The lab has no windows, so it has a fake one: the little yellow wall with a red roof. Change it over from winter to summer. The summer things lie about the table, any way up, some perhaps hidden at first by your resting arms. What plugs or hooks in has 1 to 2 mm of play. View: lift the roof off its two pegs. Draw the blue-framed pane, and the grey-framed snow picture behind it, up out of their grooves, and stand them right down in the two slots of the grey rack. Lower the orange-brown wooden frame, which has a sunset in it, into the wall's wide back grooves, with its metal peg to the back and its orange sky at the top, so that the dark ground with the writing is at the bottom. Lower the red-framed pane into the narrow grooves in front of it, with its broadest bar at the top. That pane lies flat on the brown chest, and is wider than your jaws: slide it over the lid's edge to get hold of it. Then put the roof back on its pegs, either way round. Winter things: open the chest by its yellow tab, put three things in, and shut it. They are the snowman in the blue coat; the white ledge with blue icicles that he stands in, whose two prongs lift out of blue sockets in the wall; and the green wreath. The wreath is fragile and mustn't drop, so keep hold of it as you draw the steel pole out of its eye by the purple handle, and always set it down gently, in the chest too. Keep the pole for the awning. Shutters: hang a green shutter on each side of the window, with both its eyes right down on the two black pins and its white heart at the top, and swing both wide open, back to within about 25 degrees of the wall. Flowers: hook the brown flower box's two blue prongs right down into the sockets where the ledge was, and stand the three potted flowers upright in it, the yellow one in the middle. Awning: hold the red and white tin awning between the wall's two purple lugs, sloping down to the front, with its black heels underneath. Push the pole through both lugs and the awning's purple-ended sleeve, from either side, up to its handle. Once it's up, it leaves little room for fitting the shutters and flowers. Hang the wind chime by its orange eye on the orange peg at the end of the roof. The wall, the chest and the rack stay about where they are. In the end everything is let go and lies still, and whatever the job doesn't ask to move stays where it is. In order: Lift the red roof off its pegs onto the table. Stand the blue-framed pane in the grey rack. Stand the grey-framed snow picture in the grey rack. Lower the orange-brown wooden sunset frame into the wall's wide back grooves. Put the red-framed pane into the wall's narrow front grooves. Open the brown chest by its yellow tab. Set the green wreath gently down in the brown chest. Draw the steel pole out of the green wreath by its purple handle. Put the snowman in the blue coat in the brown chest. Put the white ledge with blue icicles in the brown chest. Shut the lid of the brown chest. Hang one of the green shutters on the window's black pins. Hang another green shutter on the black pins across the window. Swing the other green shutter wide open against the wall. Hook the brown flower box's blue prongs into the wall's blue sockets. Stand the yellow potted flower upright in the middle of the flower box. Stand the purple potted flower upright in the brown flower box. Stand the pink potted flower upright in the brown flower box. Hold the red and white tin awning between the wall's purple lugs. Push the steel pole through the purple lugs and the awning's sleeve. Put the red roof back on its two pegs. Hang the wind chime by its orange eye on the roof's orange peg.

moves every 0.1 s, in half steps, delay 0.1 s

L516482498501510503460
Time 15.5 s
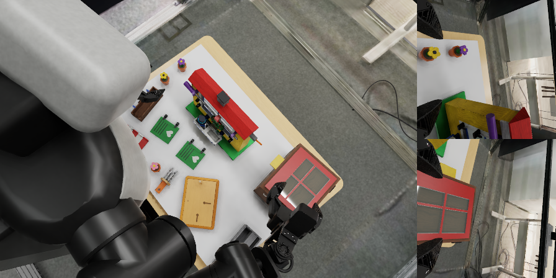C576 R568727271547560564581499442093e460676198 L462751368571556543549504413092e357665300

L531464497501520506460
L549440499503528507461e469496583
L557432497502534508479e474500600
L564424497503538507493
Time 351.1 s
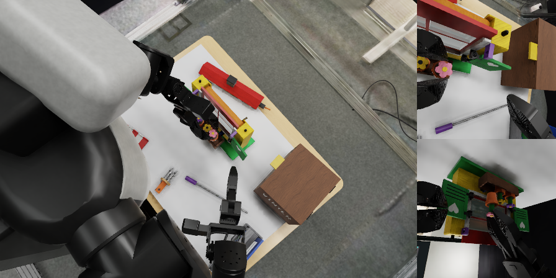C576 R521742290511534593504406534000e520648181 L506750317549581468440505420027e398678358

L509510504501494498500
L511510502499494497500
L509512504498494499500
L506508502
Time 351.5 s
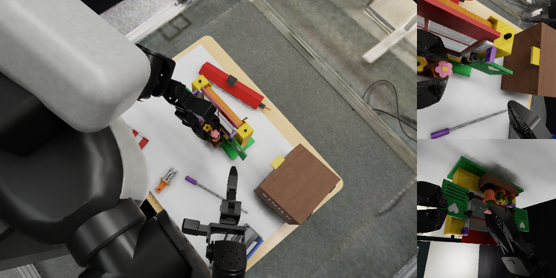C576 R521742290511534593504406534000e520648181 L508753318551581470444505418027e398679356

L504502501
hold
hold
hold
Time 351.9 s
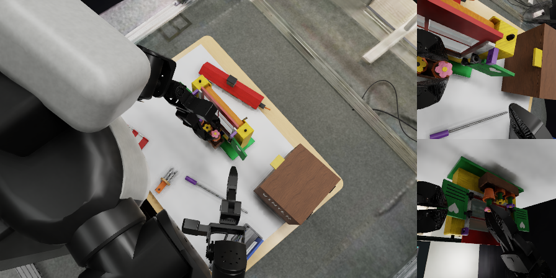C576 R521742290511534593504406534000e520648181 L508753318551581470444505417027e398679355

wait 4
L499508497501500498500
L498518496
L495526497
L497526498
L498520499
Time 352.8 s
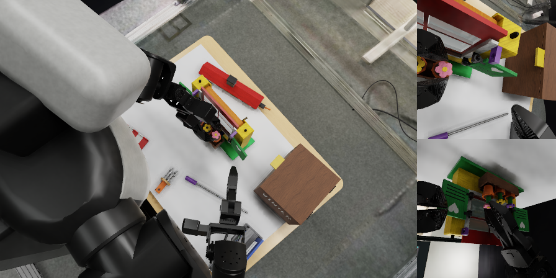C576 R521742290511534593504406534000e520648181 L508757318552580471444506417027e398680354

L498516499
L498516499
L498516499
L497512498
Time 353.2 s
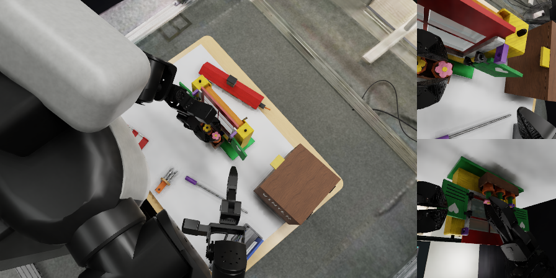C576 R521742290511534593504406534000e520648181 L508760318552580471444506417027e399680354

L497510498
L498512499
L498508499
L498504499
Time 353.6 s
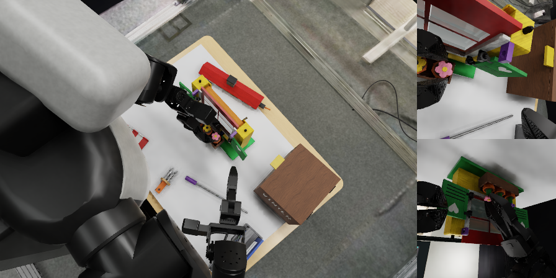C576 R521742290511534593504406534000e520648181 L508762318552580471444506417027e399680353

L499500497
hold
L498500499501500498514
L498500499501500498514
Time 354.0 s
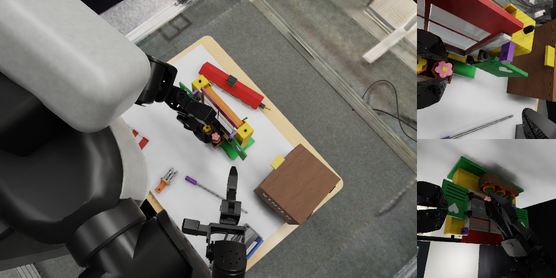C576 R521742290511534593504406534000e520648181 L508762317552580471445506417029e399680353

L498502499500502500511
hold
hold
hold
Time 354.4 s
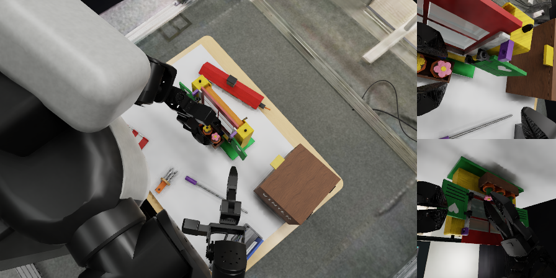C576 R521742290511534593504406534000e520648181 L508762317552580471444506417040e397680354

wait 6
L486480507
L473462516
L464460514500498500487
L461468512499498502487
L445490507498500503490
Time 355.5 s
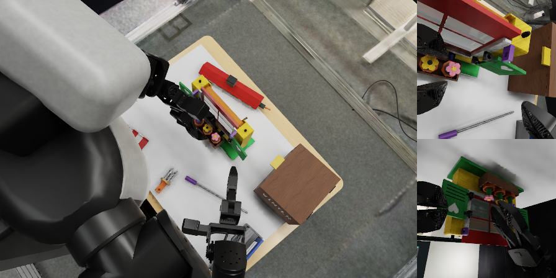C576 R521742290511534593504406534000e520648181 L501755320551581471444506417031e392677357

L435506507497502505500
L445510504497500508500
L446508505497500508500
L438508502496500507500
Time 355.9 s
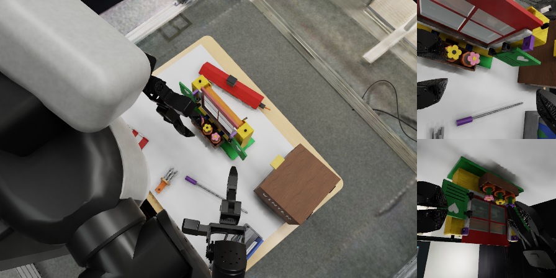C576 R521742290511534593504406534000e520648181 L490756321548582469443502418028e384673360

L425516505497500508500
L456508502
L456508502498500506500
L443508503496500507500
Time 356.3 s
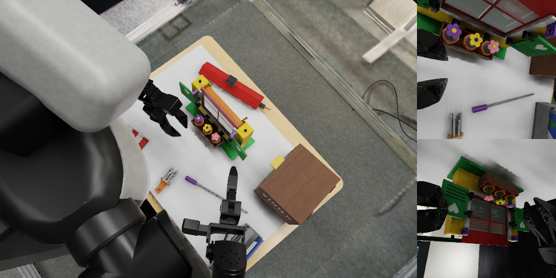C576 R521742290511534593504406534000e520648181 L479758322544584467443498418028e376669361

L426514506497502508500
L453508505
L455508503498500506500
L443508503496500507500
